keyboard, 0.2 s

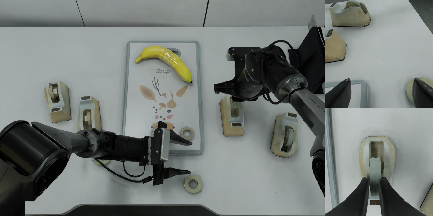R 196 761 372, -1 99 13, 100 0 3, 11. L 58 811 227, 89 45 -1, -7 11 -99, 66. Camera 875, 0 91 41, 100 0 0

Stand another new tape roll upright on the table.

R> x11 L> a2 f10 s24 k3 e3 j2 x1
